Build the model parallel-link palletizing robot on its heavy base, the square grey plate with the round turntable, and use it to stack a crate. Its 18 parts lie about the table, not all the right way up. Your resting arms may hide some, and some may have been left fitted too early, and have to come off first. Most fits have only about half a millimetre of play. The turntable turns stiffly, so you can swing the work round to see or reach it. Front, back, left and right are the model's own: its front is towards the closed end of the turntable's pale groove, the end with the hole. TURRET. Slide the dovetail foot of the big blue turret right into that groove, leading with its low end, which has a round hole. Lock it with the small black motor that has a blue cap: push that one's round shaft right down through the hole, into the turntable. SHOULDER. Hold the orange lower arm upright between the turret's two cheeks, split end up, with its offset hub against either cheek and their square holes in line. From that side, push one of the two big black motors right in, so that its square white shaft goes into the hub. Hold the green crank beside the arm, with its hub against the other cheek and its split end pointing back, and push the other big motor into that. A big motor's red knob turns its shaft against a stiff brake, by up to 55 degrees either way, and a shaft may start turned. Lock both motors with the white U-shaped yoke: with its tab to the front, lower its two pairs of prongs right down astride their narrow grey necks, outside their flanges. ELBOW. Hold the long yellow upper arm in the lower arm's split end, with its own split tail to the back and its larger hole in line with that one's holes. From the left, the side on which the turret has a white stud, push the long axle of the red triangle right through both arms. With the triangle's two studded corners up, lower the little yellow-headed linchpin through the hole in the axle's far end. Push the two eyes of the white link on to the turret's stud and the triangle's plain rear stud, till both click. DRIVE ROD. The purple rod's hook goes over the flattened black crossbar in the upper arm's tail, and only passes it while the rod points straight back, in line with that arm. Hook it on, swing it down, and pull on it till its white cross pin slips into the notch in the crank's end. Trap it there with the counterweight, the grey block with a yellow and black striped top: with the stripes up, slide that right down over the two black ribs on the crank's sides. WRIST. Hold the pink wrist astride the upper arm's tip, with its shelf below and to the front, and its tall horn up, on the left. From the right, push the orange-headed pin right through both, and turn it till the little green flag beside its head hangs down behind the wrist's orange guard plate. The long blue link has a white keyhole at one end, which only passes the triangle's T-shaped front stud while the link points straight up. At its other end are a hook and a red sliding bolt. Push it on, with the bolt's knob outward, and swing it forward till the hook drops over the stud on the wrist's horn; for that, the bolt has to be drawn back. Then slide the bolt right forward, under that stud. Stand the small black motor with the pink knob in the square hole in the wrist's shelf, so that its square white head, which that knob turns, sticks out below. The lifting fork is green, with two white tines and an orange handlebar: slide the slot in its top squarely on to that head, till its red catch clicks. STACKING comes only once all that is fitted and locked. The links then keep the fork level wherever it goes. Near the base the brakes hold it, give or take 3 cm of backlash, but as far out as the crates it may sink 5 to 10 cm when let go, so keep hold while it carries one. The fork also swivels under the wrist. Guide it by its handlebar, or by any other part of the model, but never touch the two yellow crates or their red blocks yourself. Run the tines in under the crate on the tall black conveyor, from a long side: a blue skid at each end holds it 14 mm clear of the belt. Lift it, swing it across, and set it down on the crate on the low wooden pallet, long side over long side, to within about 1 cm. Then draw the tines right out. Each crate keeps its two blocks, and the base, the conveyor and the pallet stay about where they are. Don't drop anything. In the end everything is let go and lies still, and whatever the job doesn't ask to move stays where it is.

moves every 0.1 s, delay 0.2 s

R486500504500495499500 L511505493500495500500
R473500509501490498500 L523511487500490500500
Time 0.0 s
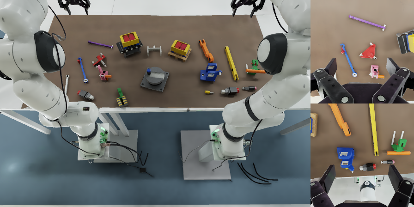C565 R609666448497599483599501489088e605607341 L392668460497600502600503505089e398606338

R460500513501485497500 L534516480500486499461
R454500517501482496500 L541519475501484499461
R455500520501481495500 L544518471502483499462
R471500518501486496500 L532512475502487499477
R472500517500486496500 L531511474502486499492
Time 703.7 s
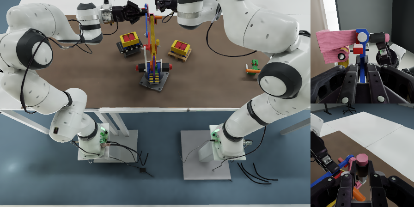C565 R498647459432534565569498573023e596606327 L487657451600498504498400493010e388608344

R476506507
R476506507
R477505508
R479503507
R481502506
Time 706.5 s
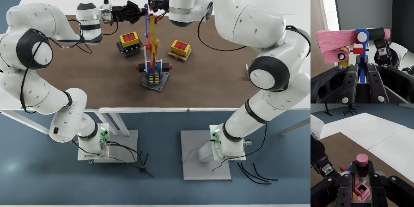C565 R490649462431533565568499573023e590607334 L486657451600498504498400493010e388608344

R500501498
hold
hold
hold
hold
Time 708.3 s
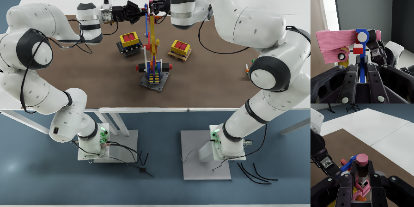C565 R491653462430536562567502574023e591607333 L487657451600498504498400493010e388608344

R499502503
R499502503
R499502503
R499502503
R499502503
R499502503
R499502503
R499502503
R499502503
R499501503
R498500502
R498499502
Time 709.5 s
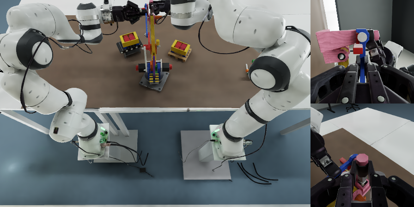C565 R491654462430536562567503574023e591607333 L487657451600498504498400493010e388608344

R498499501
R498498501
R499498501
R499498501
R499499502
hold
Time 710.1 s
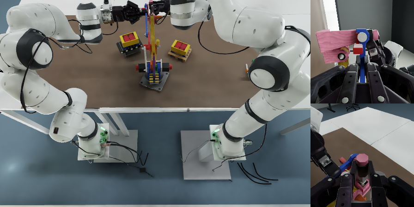C565 R491654462430536561567503574023e591607334 L487657451600498504498400493010e388608344

hold
hold
hold
hold
hold
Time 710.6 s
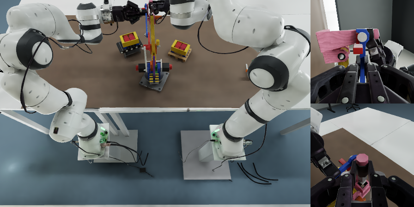C565 R490654462430536561567503574023e590607334 L487657451600498504498400493010e388608344

R501500499500499499490
R501501498499498499490
R501503498
R500505496
R501507496
R501507495
R501507495
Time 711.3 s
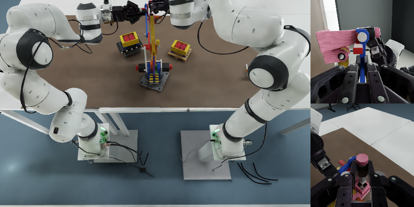C565 R490654463430537561566502575023e590607334 L487657451600498504498400493010e388608344

R502507494
R502507494
R502507494
R503507495
R503508495
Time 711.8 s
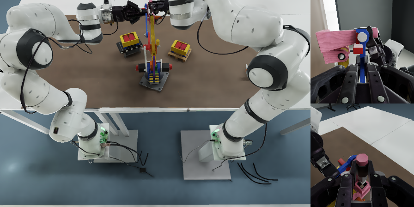C565 R490655463430537561566503575023e590607335 L487657451600498504498400493010e388608344

R503509495
R503509495
R502510495
R502511495
R502511495
R501512495
R502512495
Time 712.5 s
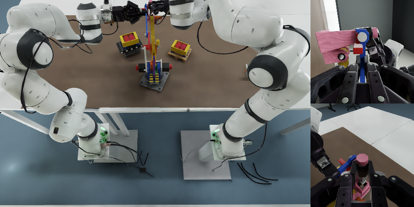C565 R490655463430537561566503575023e590607335 L487658451600498504498400493010e389608344

R502513495
R502515495
R502517495
R500500500500500500490 L500500500
hold
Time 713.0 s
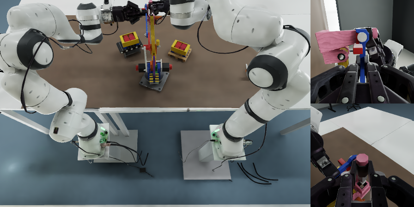C565 R490655463429537561566503575023e590607335 L487658451600498504498400493010e389608344

hold
hold
hold
hold
R501501499
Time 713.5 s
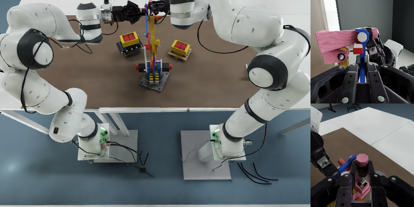C565 R490655463429536561566503575022e590607335 L487657451600498504498400493010e389608344

R501501498
R502501497
R503501497
R503502496
R504502495
R504503495
R504503495
R504504494
R504505494
R504506494
R504506494
R504506494
R504506494
R504506494
R504506495
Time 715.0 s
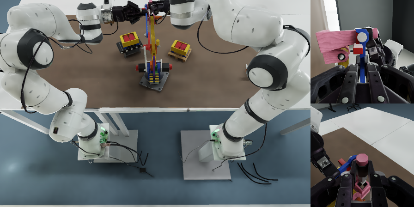C565 R490655463429536561566503575023e590607335 L487658451600498504498400493010e389608344

R504505495
R504504496
R504503496 L500498501
R504503496 L500497501
R500500500 L500500500500500500491
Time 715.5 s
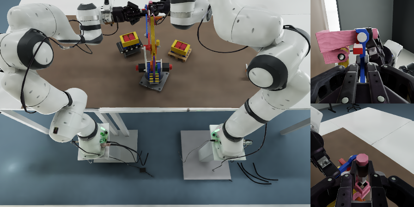C565 R490656462429536561566503575023e590607335 L487658451600498504498400493010e389608344

R500500500
hold
hold
hold
R499499501
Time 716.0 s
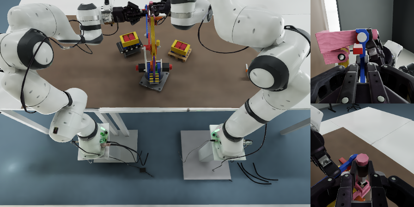C565 R491656462429536561566503575023e591607334 L487658451600498503498400493010e389608344

R499498501499498500490
R499497502
R499496501498497500490
R500495502497497500490
R500494501497496501490
R500493501498496501490
R501493500499496502490
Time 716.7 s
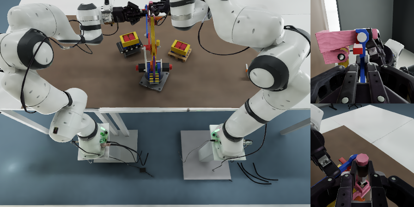C565 R490656462429538559565503576023e591607334 L487658451600498503498400493010e389608344

R501493500499496502490
R501493500499495502490
R501493500499495501490
R500493500499495501490
R500493499500496501490
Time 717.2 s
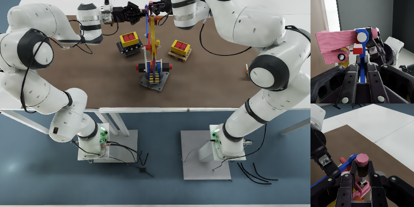C565 R491656462427539556562504579023e591607334 L487658451600498503498400493010e389608344

R500493499500496502490
R500493499500495502490
R500493499500495501490
R501493499500495501490
R500493499501495501490
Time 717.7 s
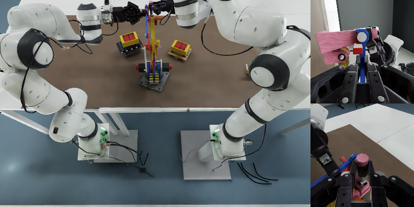C565 R491656462424539552559505581022e592607334 L487658451600498504498400493010e389608344

R500493499500495501490
R500493499501495501490
R500491500501495501490
R499490500501496501490 L502501499
R499488500501496501490 L502501499
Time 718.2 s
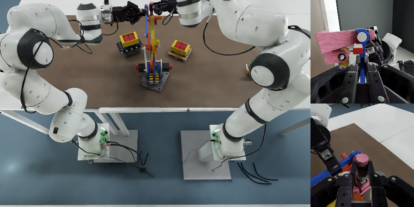C565 R491657462422539548554506584022e593607334 L487658451600498504498400493010e389608344

R499488500501496501490 L501502499
R499487500501496502490 L501502499
R499488501501496502490 L501502499
R499490501501496502490 L501502499
R498493501501496501490 L501502499
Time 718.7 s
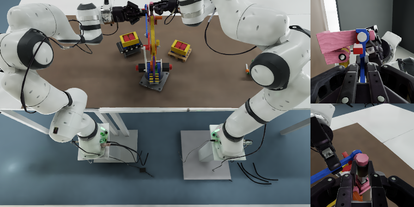C565 R491657462420539545551506586022e593607334 L487658451600498504498400493010e389608344

R498496502501496500490 L501502499
R498498503501496500490 L501502499
R499498504501497500490 L501502499
R499498504501497501490
R498499505
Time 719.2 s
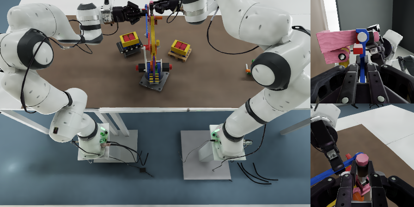C565 R491655461417538541546506589022e594607334 L487658451600498503498400493010e389608344

R498500505 L500502500
R498502505
R498503505
R498503505
R498503505
